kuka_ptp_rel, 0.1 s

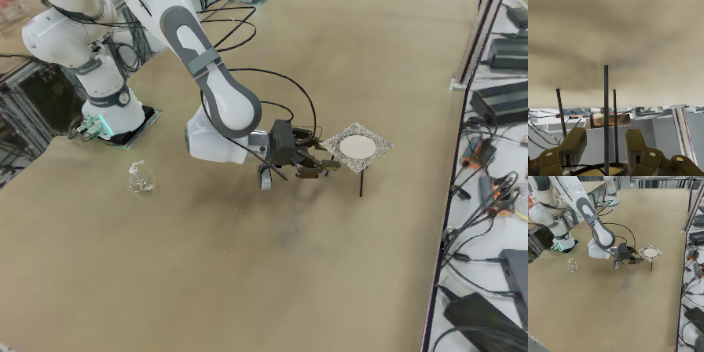R joints -9 35 -1 -115 122 133 34, 717 5 84, 77 50 -40, -51 86 10, 43. Camera 883 -599 739, -35 56 -75, 90 41 -11

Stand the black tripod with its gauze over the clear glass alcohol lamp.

PTP_REL {A1 0.25, A2 0.01, A3 -0.03, A4 0.18, A5 -0.18, A6 0.52, A7 0.35}
GRIP(2.9)
